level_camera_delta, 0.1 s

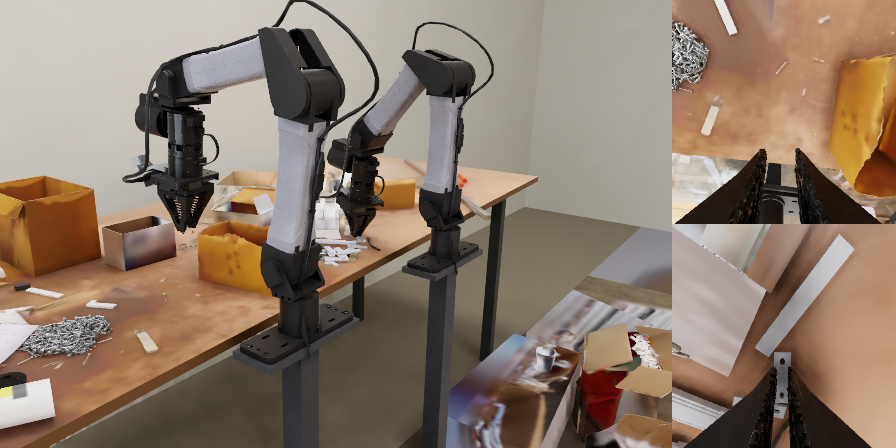R 52 440 1395, -10 98 15, 86 0 52, 12. L -261 297 993, -7 100 3, 50 1 87, 26. Camera 454, 0 29 96, 100 0 0

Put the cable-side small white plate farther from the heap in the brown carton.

R494462486498495497495 L500500500500500500500
